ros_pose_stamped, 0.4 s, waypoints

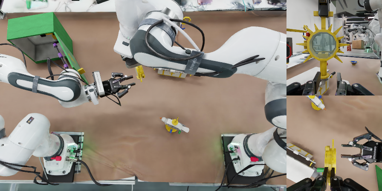R 332 66 404, 1 0 -100, -33 94 -1, 6. L 304 102 262, 30 -95 -1, -95 -30 0, 32. Camera -38 26 1051, 32 2 -95, 0 -100 -2
right_pose: {position: {x: 0.3324, y: 0.0658, z: 0.4042}, orientation: {x: -0.169, y: 0.986, z: -0.003, w: 0.004}}
right_gripper: {position: 0.0064}
left_pose: {position: {x: 0.3041, y: 0.1019, z: 0.2619}, orientation: {x: 0.573, y: -0.419, z: 0.566, w: 0.418}}
left_gripper: {position: 0.0323}

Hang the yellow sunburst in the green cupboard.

right_pose: {position: {x: 0.3319, y: 0.0664, z: 0.4041}, orientation: {x: -0.169, y: 0.986, z: -0.003, w: 0.005}}
right_gripper: {position: 0.0000}
left_pose: {position: {x: 0.3215, y: 0.0987, z: 0.2713}, orientation: {x: 0.575, y: -0.409, z: 0.577, w: 0.410}}
